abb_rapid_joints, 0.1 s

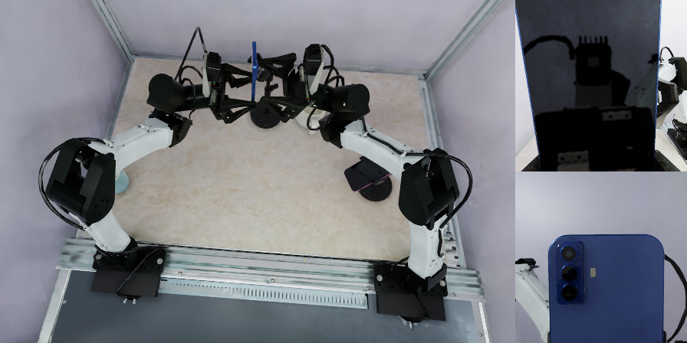R joints 38 126 98 68 -51 32, 362 45 389, -9 91 40, 100 10 0, 91. L joints -24 105 68 62 60 -23, 367 76 347, 5 -98 21, -100 -5 2, 72. Camera -39 38 883, 36 2 -93, 7 -100 1
T_ROB_R: MoveAbsJ [38.0,126.2,97.5,68.1,-51.1,32.4], vmax, fine, tool0;
T_ROB_R: g_MoveTo 90.8;
T_ROB_L: MoveAbsJ [-24.2,105.2,68.4,61.9,59.8,-22.9], vmax, fine, tool0;
T_ROB_L: g_MoveTo 71.6;

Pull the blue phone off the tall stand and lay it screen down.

T_ROB_R: MoveAbsJ [38.1,127.1,97.8,67.3,-49.4,31.6], vmax, fine, tool0;
T_ROB_R: g_MoveTo 91.6;
T_ROB_L: MoveAbsJ [-24.4,105.2,68.1,61.4,58.9,-22.4], vmax, fine, tool0;
T_ROB_L: g_MoveTo 31.1;
